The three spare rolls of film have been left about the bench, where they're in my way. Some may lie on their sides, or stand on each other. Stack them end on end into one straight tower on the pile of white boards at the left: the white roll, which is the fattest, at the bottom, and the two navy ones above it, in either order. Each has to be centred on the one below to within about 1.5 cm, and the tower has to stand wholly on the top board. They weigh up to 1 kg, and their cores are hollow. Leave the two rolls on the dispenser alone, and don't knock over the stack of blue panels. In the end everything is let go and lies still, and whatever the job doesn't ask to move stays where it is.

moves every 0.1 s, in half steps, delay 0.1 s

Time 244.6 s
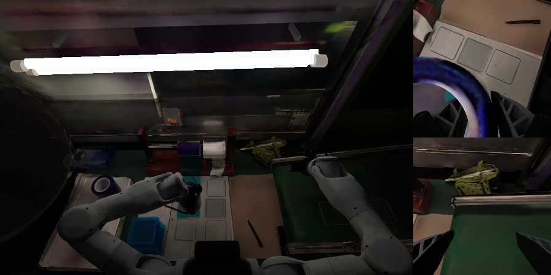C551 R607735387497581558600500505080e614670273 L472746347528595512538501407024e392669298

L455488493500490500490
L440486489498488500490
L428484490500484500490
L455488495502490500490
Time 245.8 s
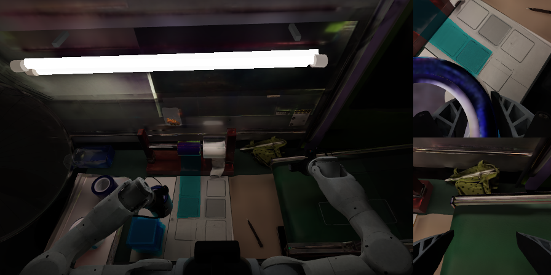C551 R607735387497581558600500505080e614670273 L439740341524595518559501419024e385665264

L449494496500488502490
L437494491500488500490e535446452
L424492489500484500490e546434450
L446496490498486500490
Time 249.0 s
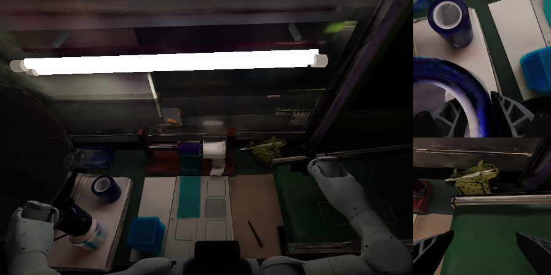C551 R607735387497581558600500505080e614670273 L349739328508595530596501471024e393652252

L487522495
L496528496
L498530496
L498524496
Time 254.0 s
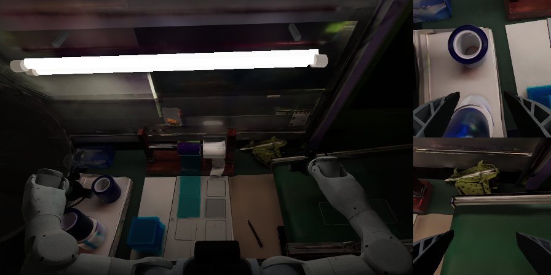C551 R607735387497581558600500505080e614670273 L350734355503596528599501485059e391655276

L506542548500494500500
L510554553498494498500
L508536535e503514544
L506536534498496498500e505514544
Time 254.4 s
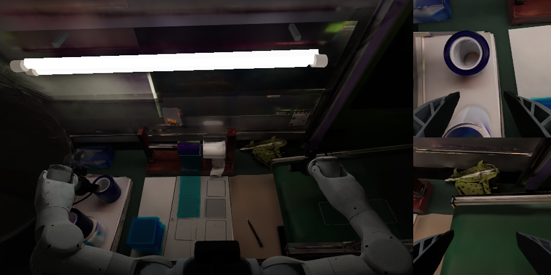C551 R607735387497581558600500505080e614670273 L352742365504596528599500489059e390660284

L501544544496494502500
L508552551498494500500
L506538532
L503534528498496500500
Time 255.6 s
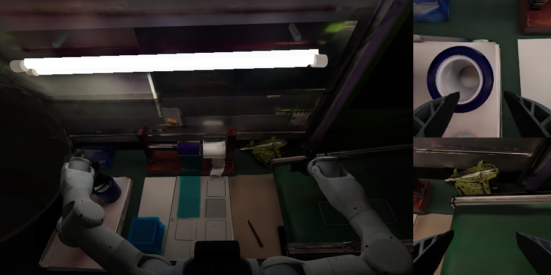C551 R607735387497581558600500505080e614670273 L353758382500597526600501496059e394671303

L503508510e512502519
L503508510e512500519
L498508504
L499508506
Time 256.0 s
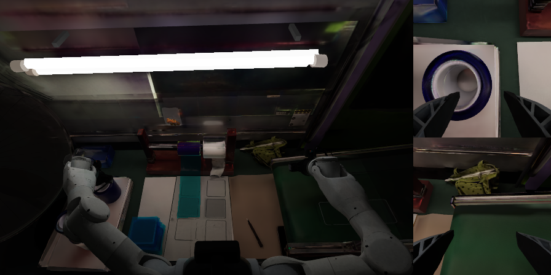C551 R607735387497581558600500505080e614670273 L353760384501597525600500498059e396672306

L501506506
L502502504
hold
hold
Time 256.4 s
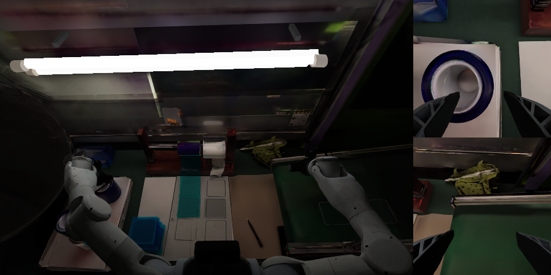C551 R607735387497581558600500505080e614670273 L353760384501597525600500497059e396674308

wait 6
L502520504
L505540505
L503562506
L501568510
L499572510
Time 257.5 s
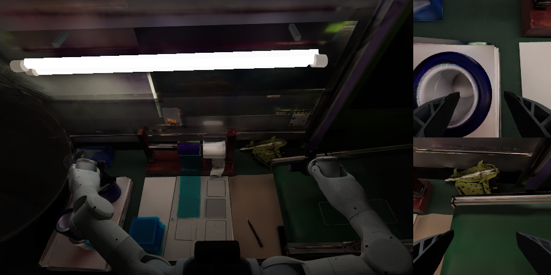C551 R607735387497581558600500505080e614670273 L355770387502596526600499498059e397680311

L499572512
L499562508
L498552504
L498528502500498502460
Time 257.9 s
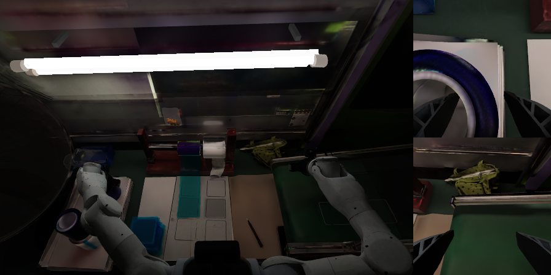C551 R607735387497581558600500505080e614670273 L355782389501597526600499498059e399689315

L500512498500498502460
L500500500500500500460
L498500498500500500471
L498500498500500500471
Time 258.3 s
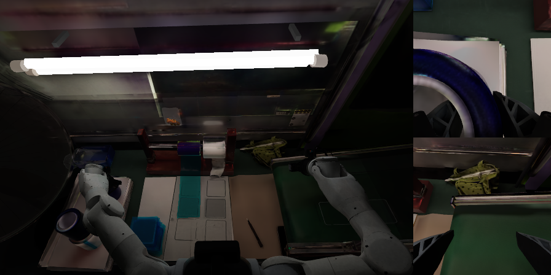C551 R607735387497581558600500505080e614670273 L355783389501597526600500498030e399691315

L498500498500500500471
L498488498
L498474498
L498456502
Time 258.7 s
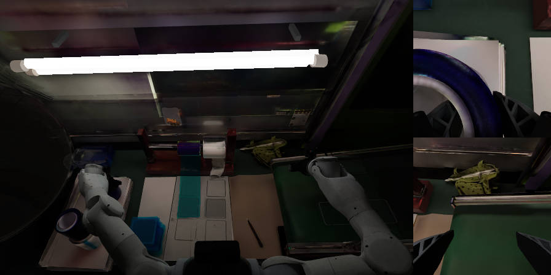C551 R607735387497581558600500505080e614670273 L355782388501597525600499498030e399689315

L497444506
L497444506
L495448507e492478485
L495456507e492484487
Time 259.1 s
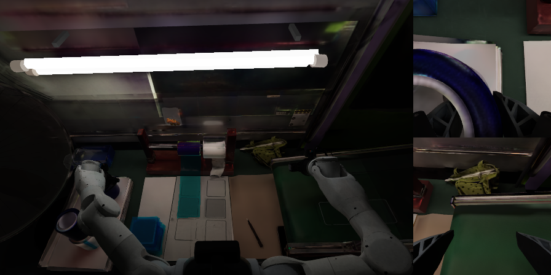C551 R607735387497581558600500505080e614670273 L354773388500597524600500498030e398684313

L501462510
L501476508
L496488504
L494494503
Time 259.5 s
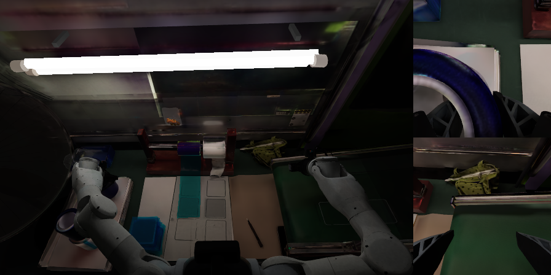C551 R607735387497581558600500505080e614670273 L355769389501597526600499498030e397682312

L494492503
L494492503
L496494502
L496494504
L498496502
hold
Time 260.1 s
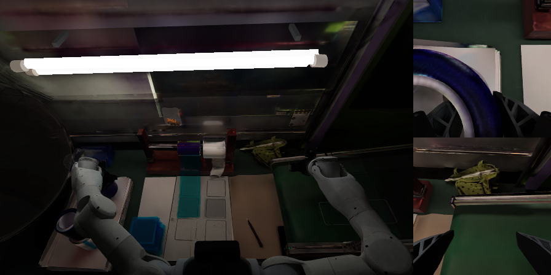C551 R607735387497581558600500505080e614670273 L354768389501597526600500498030e397681311

hold
hold
hold
L500478496
L499458490
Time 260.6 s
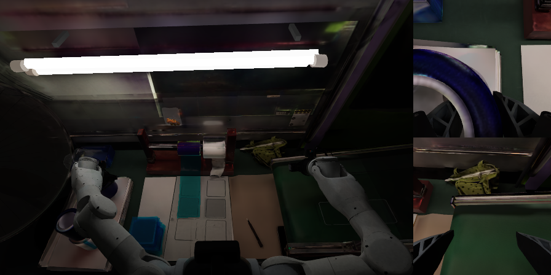C551 R607735387497581558600500505080e614670273 L355767388501597525600500498030e397679310

L496426486
L498408480
L498394480
L499390478
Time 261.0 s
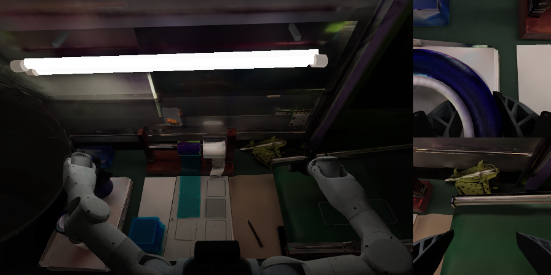C551 R607735387497581558600500505080e614670273 L354750384500597525600500498030e396670305

L499388478
L499386478
L499388474
L496390468
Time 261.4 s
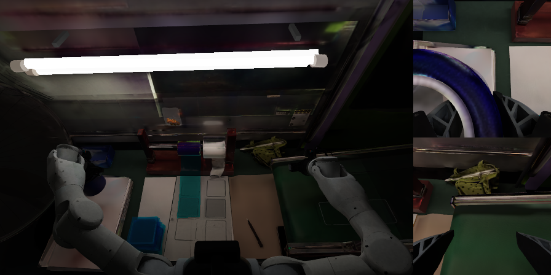C551 R607735387497581558600500505080e614670273 L353728378501597525600499498030e397659298

L495400454500500502490
L491406441
L492432434
L494454436
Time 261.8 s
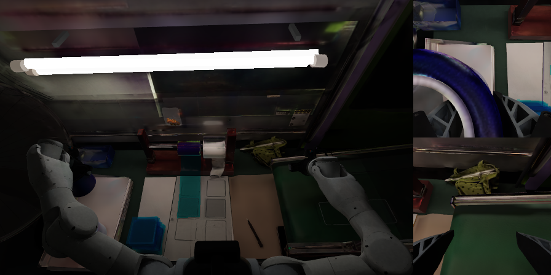C551 R607735387497581558600500505080e614670273 L351711367500597525600501498030e399651289

L496464436
L500476464e517472476
L498484462e519472474
L493490438
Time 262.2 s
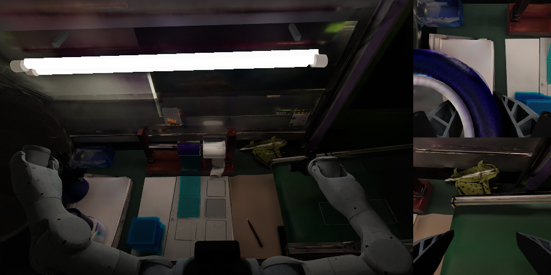C551 R607735387497581558600500505080e614670273 L351706357501597526600500498030e400645280

L487488427
L497488458
L499490458
L497490442e522476463
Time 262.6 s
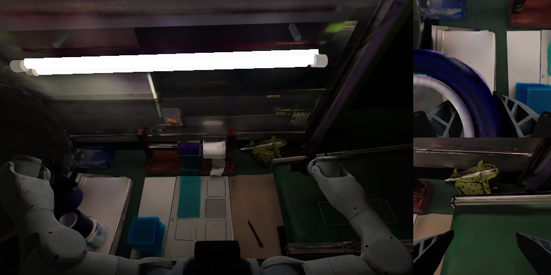C551 R607735387497581558600500505080e614670273 L349705346500597525600500498030e402642271

L492488429e527474457
L497492454
L498514462
L499528462
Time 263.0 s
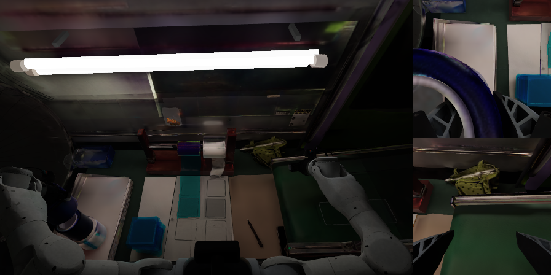C551 R607735387497581558600500505080e614670273 L348705335500597526600500498030e404639264

L497530458
L499516478
L501518494e506496499
L502526502e504496504
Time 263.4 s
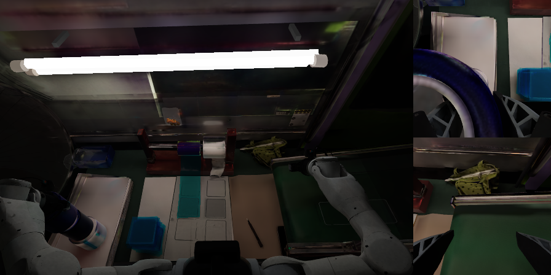C551 R607735387497581558600500505080e614670273 L347709330500596526600500498030e404640260

L502528498
L502522500
L502518502
L502514502
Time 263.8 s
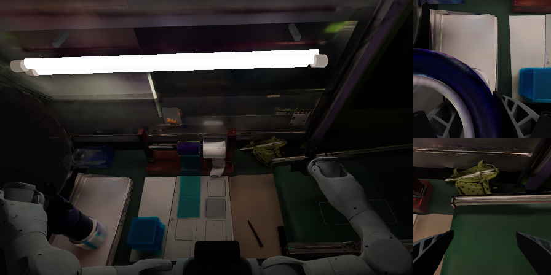C551 R607735387497581558600500505080e614670273 L347714329500597525600500498030e404640260

L502510502
L502510504
L502512504
L502512502
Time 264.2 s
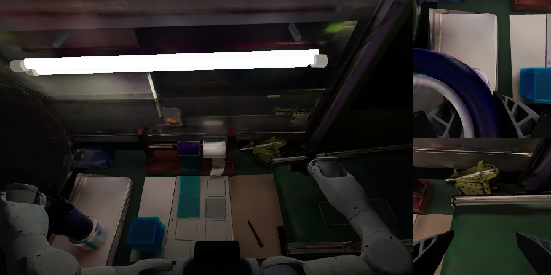C551 R607735387497581558600500505080e614670273 L347717329500597525600501498030e403641260

L502508502
hold
Le507494505
Le507494505
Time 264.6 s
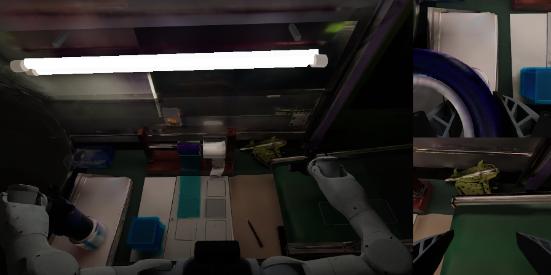C551 R607735387497581558600500505080e614670273 L347718330501597526600500498030e403641260

hold
hold
hold
L502498500500500502528
L502498500500500502528
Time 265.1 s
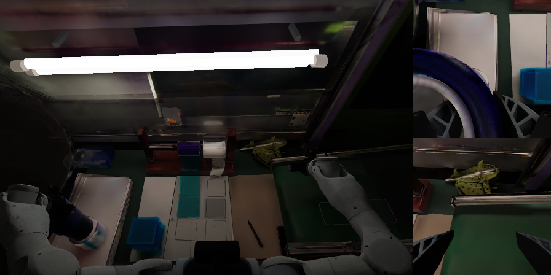C551 R607735387497581558600500505080e614670273 L347717329499597525600501498034e403640260

L504500502500500498523
L504508500500500498505
L502506500
L502504500
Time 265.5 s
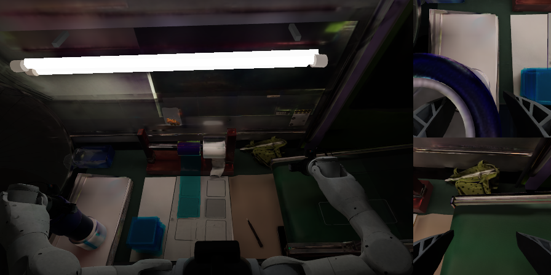C551 R607735387497581558600500505080e614670273 L347717330499597526600501498057e404640260

hold
L501482494
L501462490
L496428484
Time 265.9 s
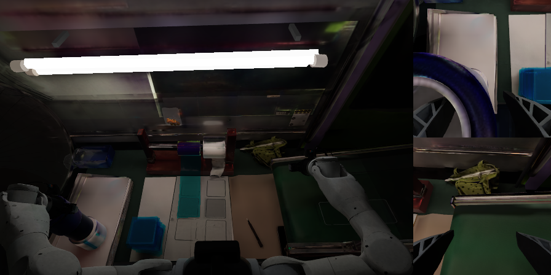C551 R607735387497581558600500505080e614670273 L348714329500597526600500498057e406639260

L496412480
L499402476
L505400473
L521410471500500502517
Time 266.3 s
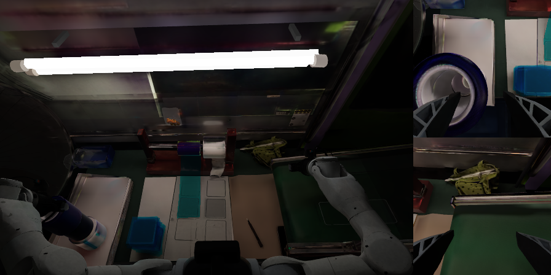C551 R607735387497581558600500505080e614670273 L349695324501597526600500498057e412635260

L535424470498500502517
L531444476500500502515
L524460483500500502507
L513482488
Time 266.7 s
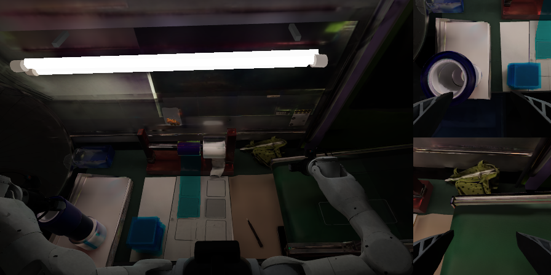C551 R607735387497581558600500505080e614670273 L356683320500597526600501498079e418631258

L504492496
hold
hold
hold
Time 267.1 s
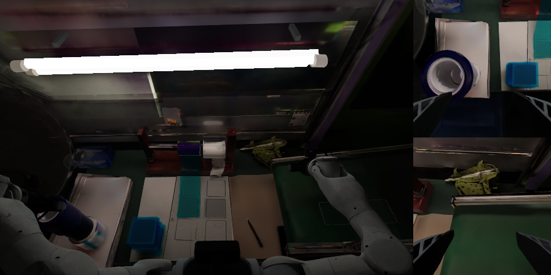C551 R607735387497581558600500505080e614670273 L356682319500597526600501498079e419631257

hold
hold
hold
hold
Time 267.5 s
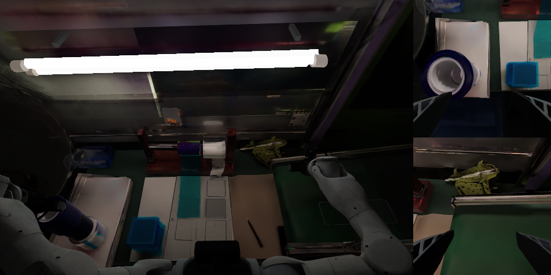C551 R607735387497581558600500505080e614670273 L356682319500597526600501498079e419631257

hold
hold
hold
hold
